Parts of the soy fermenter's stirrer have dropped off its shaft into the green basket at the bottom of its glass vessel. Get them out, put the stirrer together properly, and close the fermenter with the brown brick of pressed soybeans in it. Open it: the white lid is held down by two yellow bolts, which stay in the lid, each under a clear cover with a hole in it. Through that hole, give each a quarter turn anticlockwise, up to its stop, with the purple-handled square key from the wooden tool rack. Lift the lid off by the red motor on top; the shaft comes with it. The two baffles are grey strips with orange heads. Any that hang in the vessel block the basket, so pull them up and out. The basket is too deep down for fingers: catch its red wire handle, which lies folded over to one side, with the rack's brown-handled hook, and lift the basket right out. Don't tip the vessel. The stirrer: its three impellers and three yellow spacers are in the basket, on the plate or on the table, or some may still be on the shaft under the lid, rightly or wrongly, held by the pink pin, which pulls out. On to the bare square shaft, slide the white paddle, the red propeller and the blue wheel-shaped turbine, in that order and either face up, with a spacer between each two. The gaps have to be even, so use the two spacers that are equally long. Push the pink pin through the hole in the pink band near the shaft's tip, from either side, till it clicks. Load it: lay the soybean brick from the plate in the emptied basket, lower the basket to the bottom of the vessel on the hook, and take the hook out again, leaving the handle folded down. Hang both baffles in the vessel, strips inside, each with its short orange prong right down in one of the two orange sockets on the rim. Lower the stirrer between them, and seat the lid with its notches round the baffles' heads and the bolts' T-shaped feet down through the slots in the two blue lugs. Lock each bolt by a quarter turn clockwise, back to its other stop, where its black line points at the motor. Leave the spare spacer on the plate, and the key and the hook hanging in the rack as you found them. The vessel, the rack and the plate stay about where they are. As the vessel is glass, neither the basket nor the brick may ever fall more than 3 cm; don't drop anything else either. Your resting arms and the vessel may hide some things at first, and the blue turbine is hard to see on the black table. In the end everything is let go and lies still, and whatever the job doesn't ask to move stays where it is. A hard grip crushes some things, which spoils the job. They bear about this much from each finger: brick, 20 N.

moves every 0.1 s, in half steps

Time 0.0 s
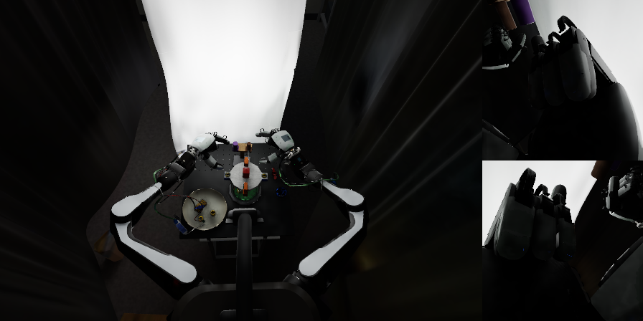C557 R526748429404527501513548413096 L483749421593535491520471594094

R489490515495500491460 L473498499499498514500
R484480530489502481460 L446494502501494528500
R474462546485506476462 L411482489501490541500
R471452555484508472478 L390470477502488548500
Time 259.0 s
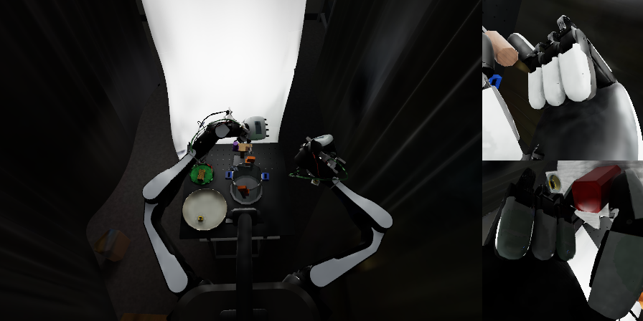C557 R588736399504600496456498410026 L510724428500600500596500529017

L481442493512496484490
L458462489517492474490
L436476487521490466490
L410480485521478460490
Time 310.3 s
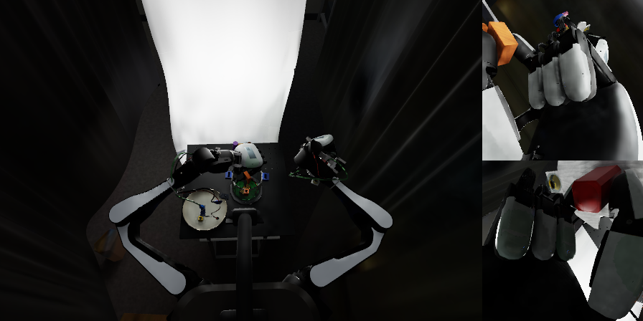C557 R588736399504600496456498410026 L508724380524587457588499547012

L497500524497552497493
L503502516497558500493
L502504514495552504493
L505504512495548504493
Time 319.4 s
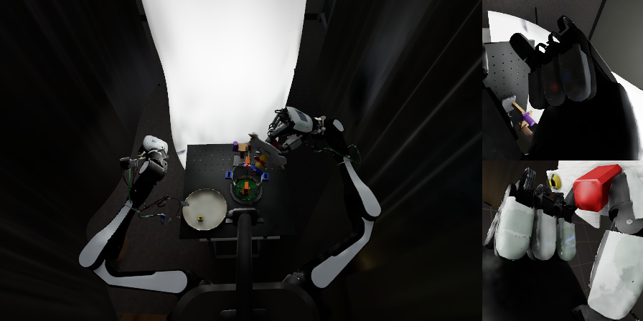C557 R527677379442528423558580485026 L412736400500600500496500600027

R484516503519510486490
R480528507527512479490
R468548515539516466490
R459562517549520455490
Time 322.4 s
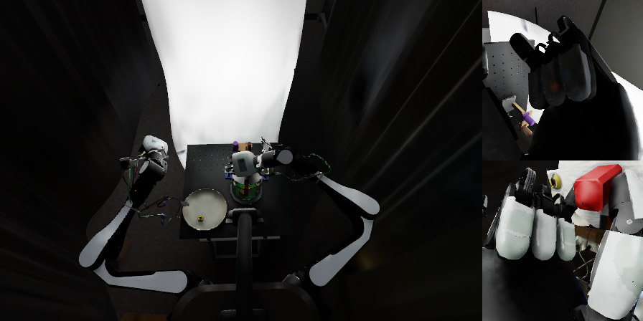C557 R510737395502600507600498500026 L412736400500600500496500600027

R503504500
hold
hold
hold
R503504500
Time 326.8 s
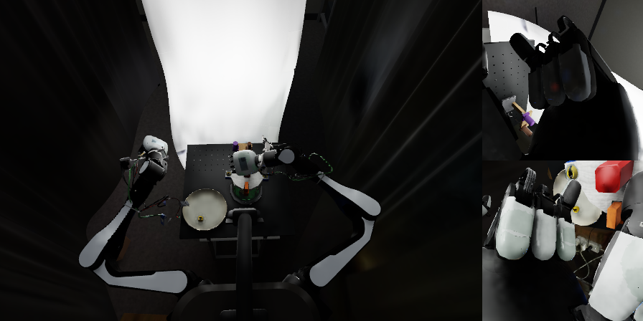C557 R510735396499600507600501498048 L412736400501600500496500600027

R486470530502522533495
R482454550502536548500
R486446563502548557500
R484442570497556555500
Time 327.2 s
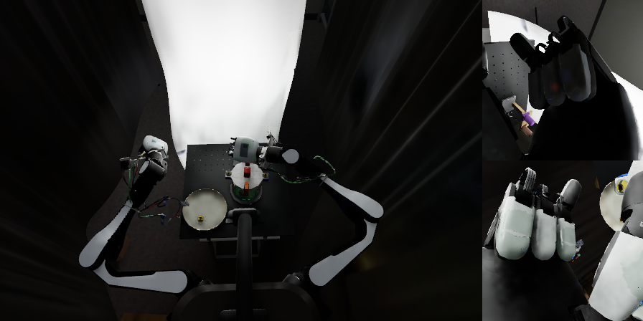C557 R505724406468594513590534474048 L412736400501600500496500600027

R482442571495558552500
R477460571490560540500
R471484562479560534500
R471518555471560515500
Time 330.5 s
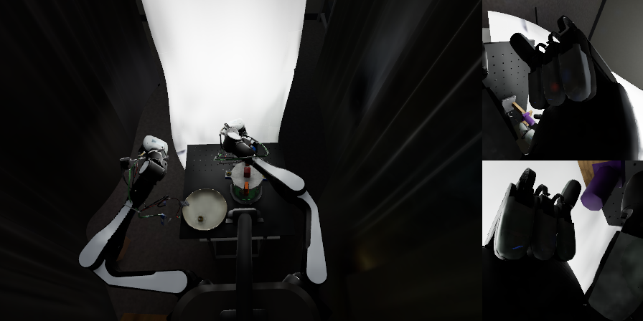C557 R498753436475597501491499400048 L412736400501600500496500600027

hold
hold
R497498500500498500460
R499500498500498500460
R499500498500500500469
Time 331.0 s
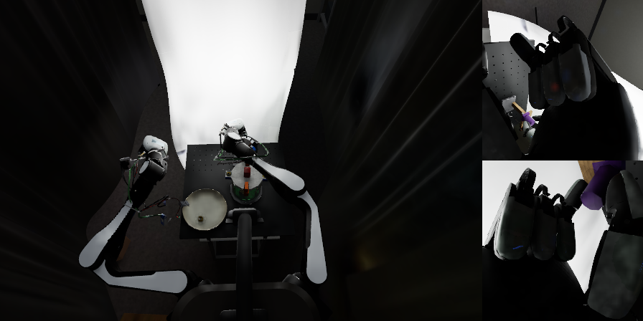C557 R497753436475597501492499400021 L412736400501600500496500600027

R501500502500500500484
R500500500500500500484
R500500500500500500484
R500480500
R500460500
R500436500
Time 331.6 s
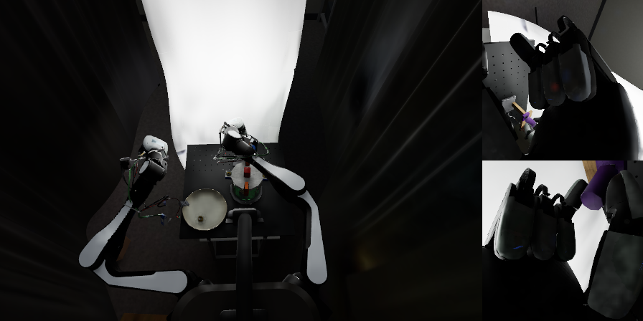C557 R498749436475597500492498400021 L412736400501600500496500600027

R500422500501498502490
R513410481487482498490
R530400464474468494490
R547402451470454496490
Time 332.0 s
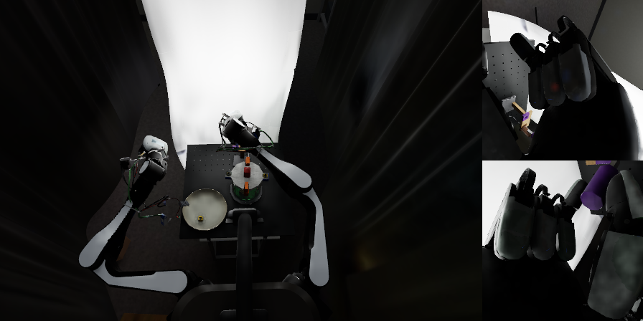C557 R500733429484597483512485402021 L412736400501600500496500600027

R559408446473442499490
R564446442476436503490
R568476444479436503490
R571502444483436504490
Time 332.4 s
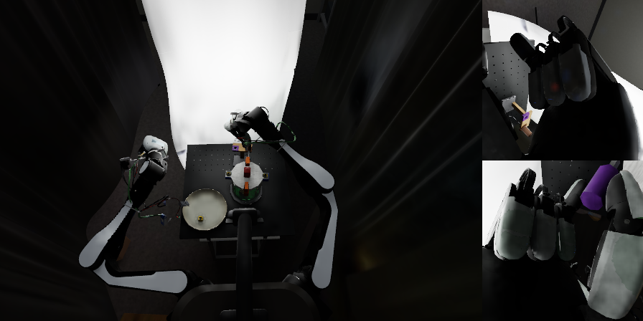C557 R508724417501594465558470424021 L412736400501600500496500600027

R572512443487434506490
R571514441493434514490
R571514441497436521490
R575516440502442530490
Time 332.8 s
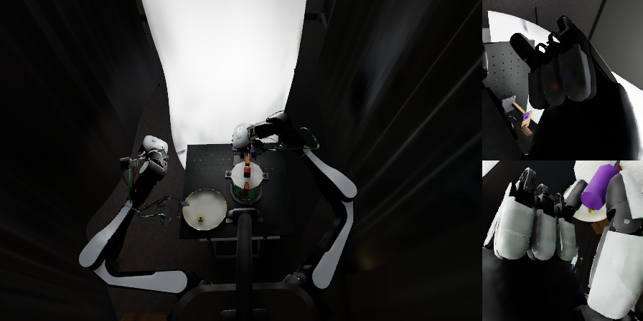C557 R517726405512594468591476465021 L412736400501600500496500600027

R579518439505446536490
R575520446505460536490
R570524453503474531490
R553540473500490518490
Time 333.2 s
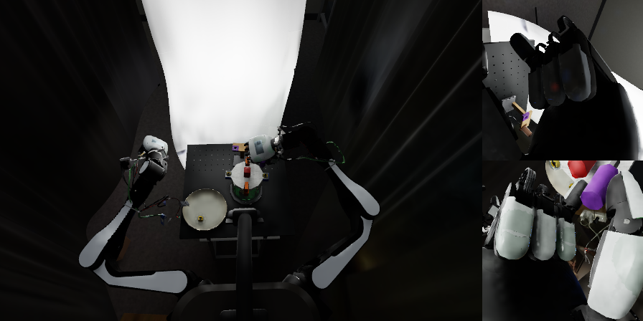C557 R526728396500597476600499494021 L412736400501600500496500600027

R537554484495498507490
R522548494
R509532495
R503516497
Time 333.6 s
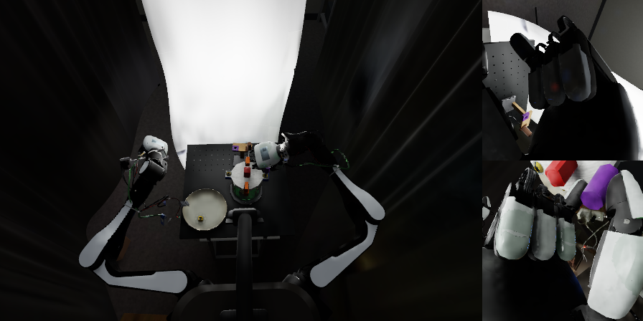C557 R530736395499597474600500495021 L412736400501600500496500600027

R500506500
hold
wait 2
R500502503502504499490
R500504506504506499490
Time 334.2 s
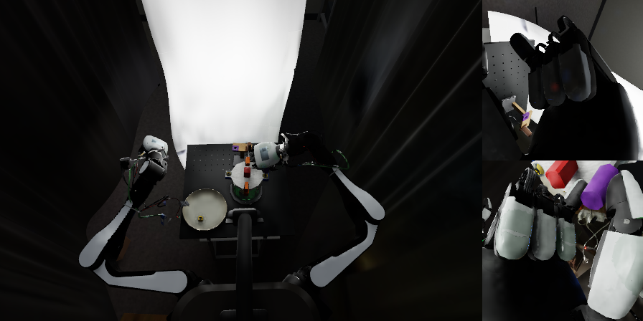C557 R529736395499597475600500494021 L412736400501600500496500600027

R500502503
hold
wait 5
R502502499
R502506499
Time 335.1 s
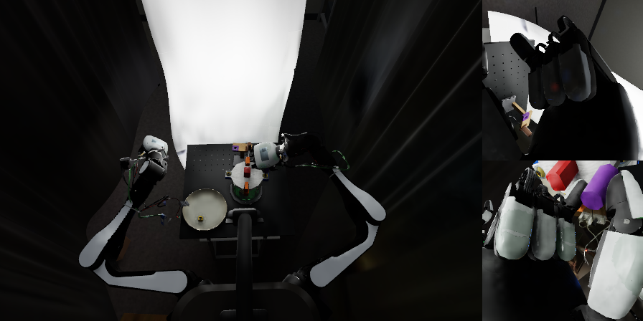C557 R529737395499597476600500493021 L412736400501600500496500600027

R502508499
R500510500
R500508500
R500508500
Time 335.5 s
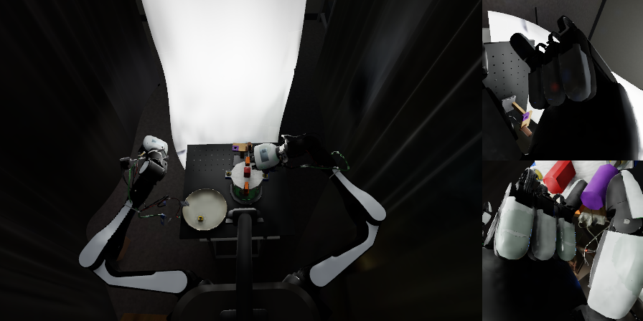C557 R530738395499597476600499493021 L412736400501600500496500600027

R499512498
R499516498
R502512499
R502506499
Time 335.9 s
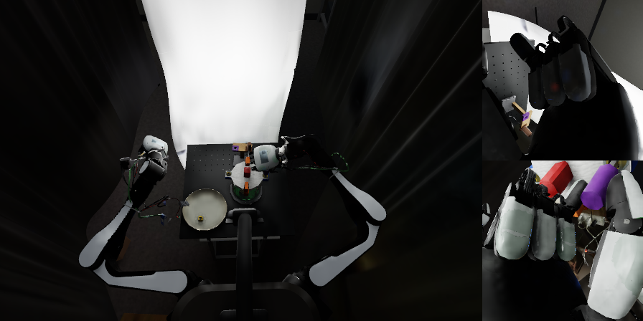C557 R530740395499597476600500493021 L412736400501600500496500600027

R500500500
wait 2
R500500500499516498490
R500502500499532498490
R500500500503548500490
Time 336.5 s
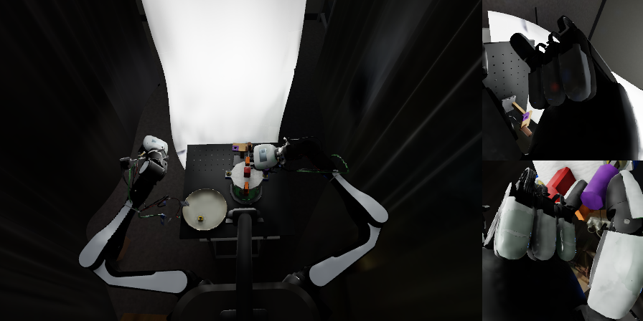C557 R529740395495596474597499476021 L412736400501600500496500600027

R502500499503558500490
R503500497506546498490
R503500497506530498490
R502500499504526499490
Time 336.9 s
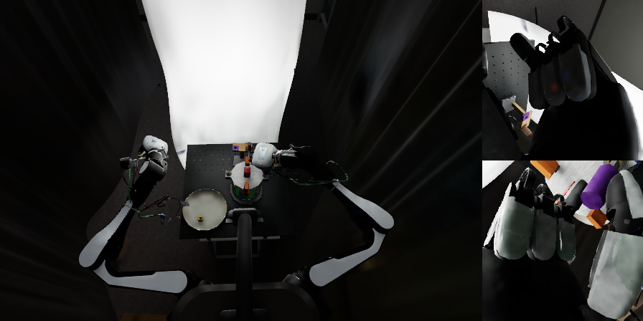C557 R529740395487597478585499447021 L412736400501600500496500600027

R500500500503528500490
R500502500502526499490
R500502500503524497490
R499502498503522497490
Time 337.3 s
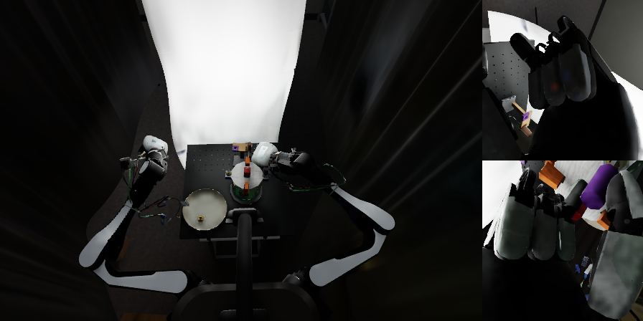C557 R530740395482597481572500430021 L412736400501600500496500600027

R499502498503522497490
R500502497502524496490
R502502499502524496490
R502502499502524496490
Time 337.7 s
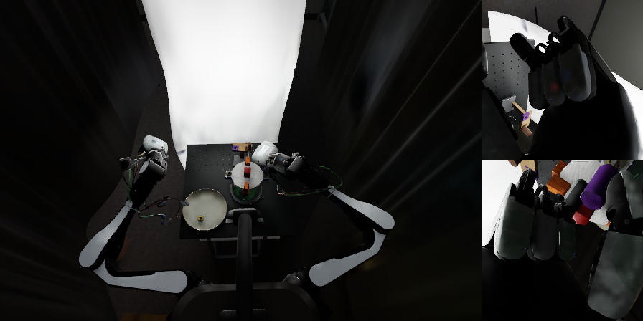C557 R530740395477596485556500417021 L412736400501600500496500600027

R502502499500524494490
R502502499500540494490
R500502497500558494490
R497502497501560492490
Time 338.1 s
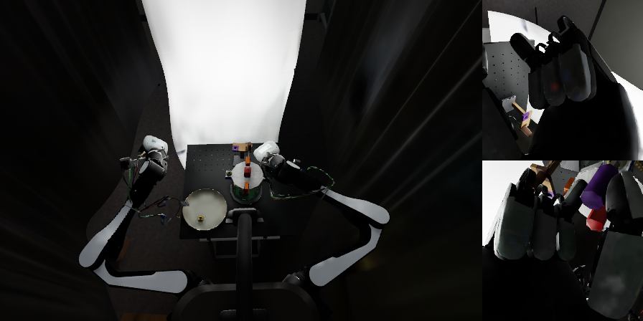C557 R530740395471596493524500403021 L412736400501600500496500600027

R495504497499558490490
R493504495499550490490
R493502495498544491490
R492502497498538494490
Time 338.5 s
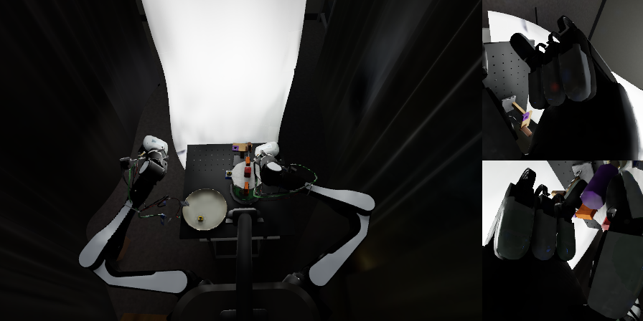C557 R530740395474596502489499401021 L412736400501600500496500600027

R492502497497536497490
R492502497497520497490
R495502497499506496490
R496502498499492498490
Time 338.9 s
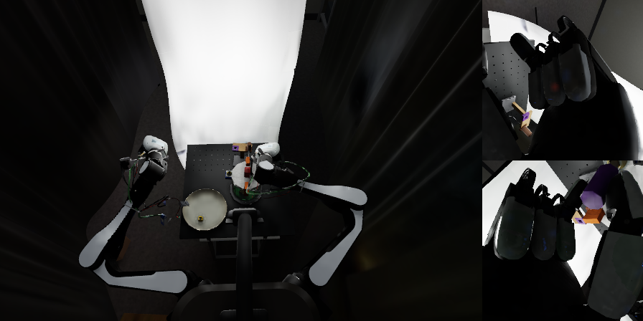C557 R530740395475597505476499403021 L412736400501600500496500600027

R497500500499482498490
R499492498498486501490
R499486498500494503490
R500476500
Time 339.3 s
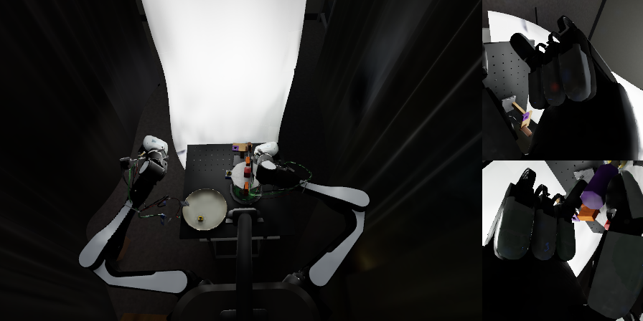C557 R530739394476597502485498401021 L412736400501600500496500600027

R498466501
R498474501
R498486501
hold
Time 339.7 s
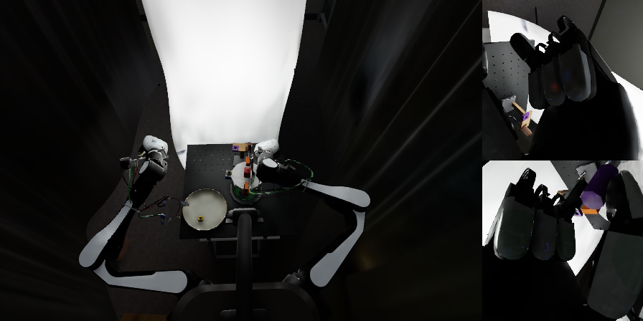C557 R529736394475597502485498401021 L412736400501600500496500600027

hold
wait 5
R494482505500492500490
R489466512500486500490
R469452532503464503490
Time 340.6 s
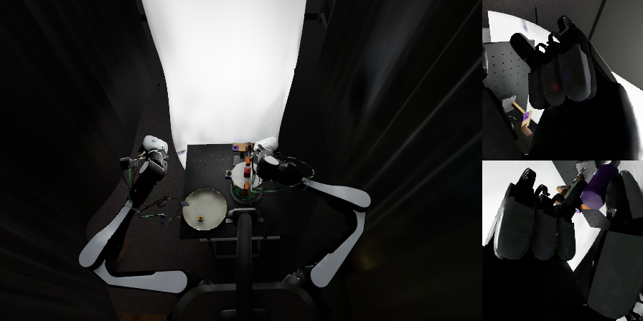C557 R529732396477597499494497400021 L412736400501600500496500600027

R453446546503446503490
R437442552502434509490
R434440555502428509490
R427452544502426509490
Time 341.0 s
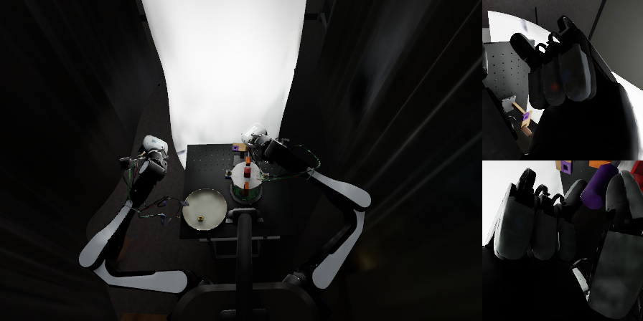C557 R518722404482598489543497410021 L412736400501600500496500600027

R424464531501428510490
R422490507498428507490
R421506492498428507490
R423528472497428505490
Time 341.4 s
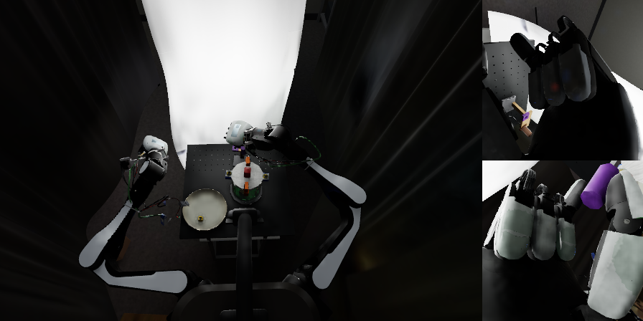C557 R504720406489598483584501446021 L412736400501600500496500600027

R423544461493430504490
R435550458493440501490
R442550460493448498490
R464556473493468498490
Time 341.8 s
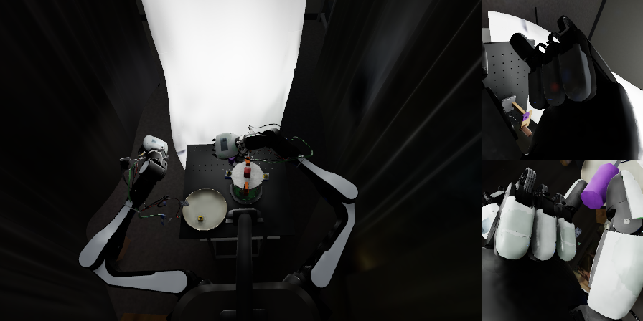C557 R493728399496598479599501485021 L412736400501600500496500600027

R478562484493486498490
R493550495
R499534498
R500516500
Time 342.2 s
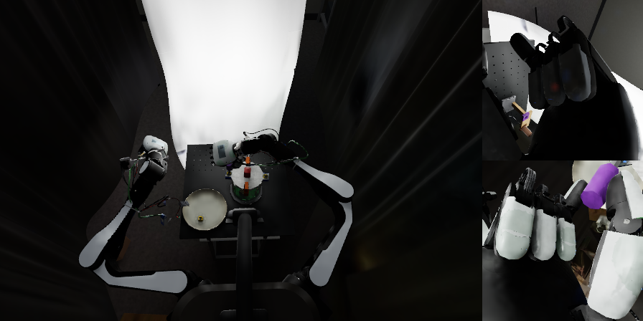C557 R491736398498597477599499489021 L412736400501600500496500600028

R500506500
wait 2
R500504500
R500506500497498503490
R499510498
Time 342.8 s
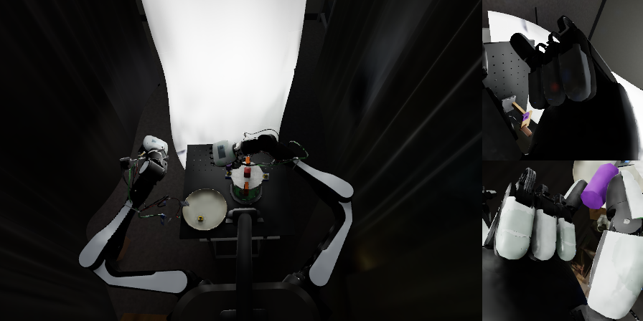C557 R491736398497597476600500490021 L412736400501600500496500600028

R501512502
R503512500
R501512502
R500514500
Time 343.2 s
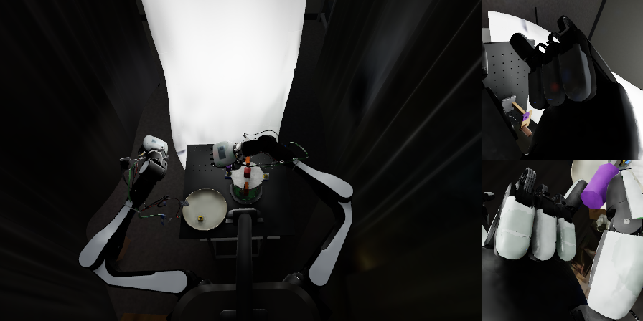C557 R491739398497597475600500490021 L412736400501600500496500600028

R500516500
R500512500
R500506500
hold
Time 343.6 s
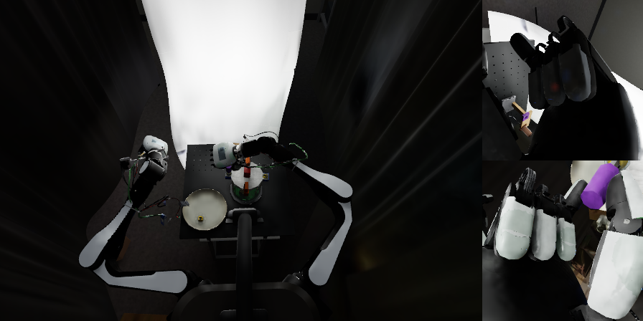C557 R491740398497597475600501490021 L412736400501600500496500600028

hold
R503502500500516500490
R503502500500530500490
R500502500504536499490
R500502500504540499490
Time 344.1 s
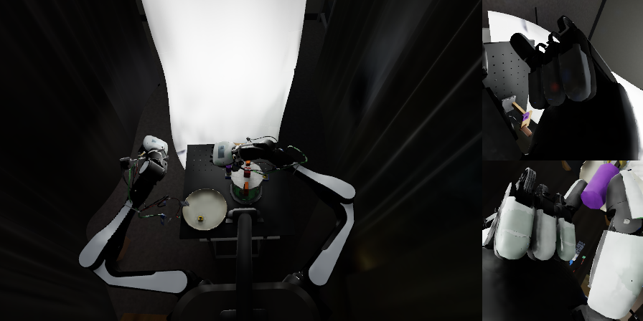C557 R491740398492596474596500471021 L412736400501600500496500600028

R500502500506530498490
R500502500506520498490
R502502499503518497490
R502502499503520497490
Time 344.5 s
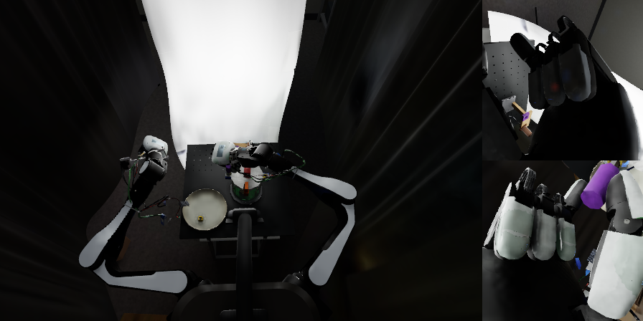C557 R491740398487596477586500450021 L412736400501600500496500600028

R500502500503520497490
R500502500503518497490
R501502502503520497490
R502502499503520497490
